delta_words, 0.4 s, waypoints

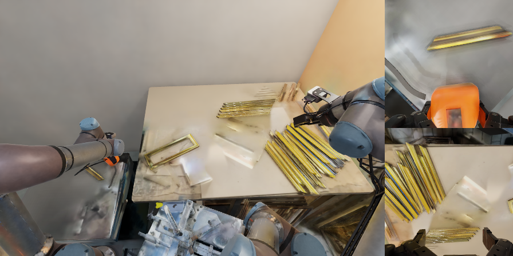R 421 508 457, -2 87 49, -100 0 -3, 88. L -502 922 570, 0 100 -1, -71 1 71, 69. Camera 940, -1 75 66, 100 2 0

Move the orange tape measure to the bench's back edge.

L down 29 tipaway 0 close 40
